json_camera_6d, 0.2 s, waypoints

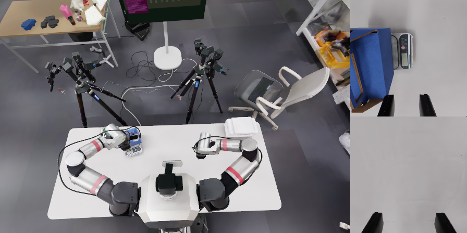R 176 266 1210, 1 42 91, 0 91 -42, 60. L -352 205 1204, 1 42 91, 35 85 -40, 28. Camera 1442, -1 -42 -91
{"right": {"position": [0.176, 0.266, 1.210], "rotation": [1.000, -0.007, -0.011, 0.001, 0.906, -0.422], "gripper": 0.060}, "left": {"position": [-0.352, 0.205, 1.204], "rotation": [0.936, -0.323, 0.138, 0.351, 0.849, -0.396], "gripper": 0.028}}

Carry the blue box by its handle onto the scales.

{"right": {"position": [0.177, 0.266, 1.210], "rotation": [1.000, -0.007, -0.013, 0.001, 0.906, -0.423], "gripper": 0.060}, "left": {"position": [-0.339, 0.244, 1.182], "rotation": [0.939, -0.315, 0.136, 0.343, 0.849, -0.402], "gripper": 0.028}}
